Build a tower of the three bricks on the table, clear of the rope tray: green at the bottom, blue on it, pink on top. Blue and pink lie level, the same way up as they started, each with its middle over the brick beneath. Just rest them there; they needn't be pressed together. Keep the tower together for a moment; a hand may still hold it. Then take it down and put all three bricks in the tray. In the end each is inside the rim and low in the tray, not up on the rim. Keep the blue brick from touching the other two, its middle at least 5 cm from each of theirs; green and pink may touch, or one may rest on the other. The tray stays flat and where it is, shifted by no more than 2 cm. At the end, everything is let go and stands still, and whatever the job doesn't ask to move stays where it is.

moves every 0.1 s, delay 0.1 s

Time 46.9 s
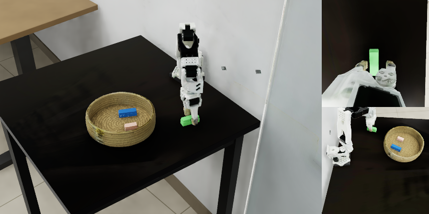C538 R530711506500600498463502593036

R500502502501500500463
R500502502501500500476
R500501502501500500483
R500501501501500500483
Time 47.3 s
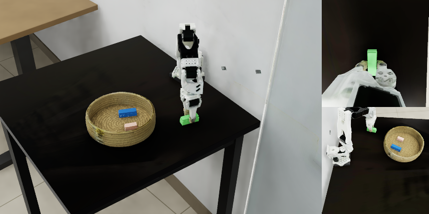C538 R530712506500600498463502593017

R500501501501500500483
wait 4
R500493500
R500485499499499500490
R495471497494500500490
R490458494488501500490
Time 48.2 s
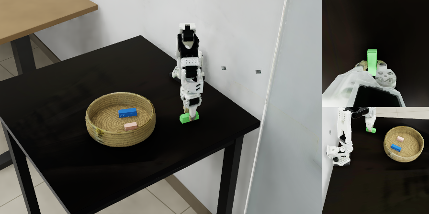C538 R530710507500600501463499593017

R479459492487501501490
R468463490487501502490
R465474489487501503490
R465482489488501505490
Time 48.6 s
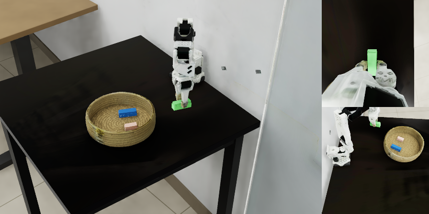C538 R522696505498599487463511592017

R475489493492501504490
R474491493493500504490
R466492492493500506490
R471493494493501505490
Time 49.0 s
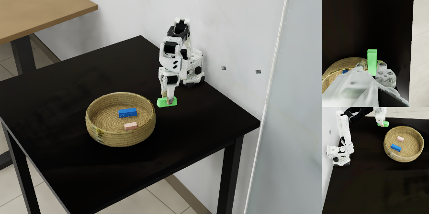C538 R511692502493597477463519591017

R472495495494501505490
R466496494494500507490
R466497495495501507490
R468498496496501506490
